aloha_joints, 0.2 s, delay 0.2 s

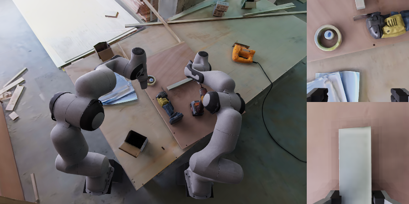R joints -13 56 17 -75 -16 127 113, 739 -336 74, -2 2 -100, -88 -48 0, 31. L joints -5 16 -20 -110 7 125 88, 560 84 264, 0 0 -100, -95 -32 0, 74. Camera -93 -6 1224, 45 0 -89, 3 -100 2
[-0.092, 0.284, -0.344, -1.922, 0.115, 2.188, 1.541, 0.94, -0.228, 0.977, 0.298, -1.303, -0.283, 2.225, 1.979, 0.40]

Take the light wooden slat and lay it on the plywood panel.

[-0.071, 0.269, -0.358, -1.947, 0.111, 2.199, 1.562, 0.96, -0.216, 1.001, 0.291, -1.262, -0.311, 2.222, 1.959, 0.00]
